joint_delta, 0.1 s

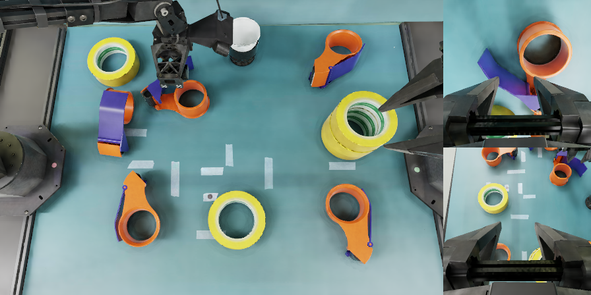R joints 1 -45 33 -1 56 2, -5 -201 324, -1 71 -70, 100 0 -1, 44. L joints 30 17 9 0 64 32, 214 117 83, 0 0 -100, -100 1 0, 46. Camera -135 -4 679, 28 4 -96, 1 -100 -4

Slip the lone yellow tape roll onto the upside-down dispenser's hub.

R500500500500500500501 L553418553500511588499
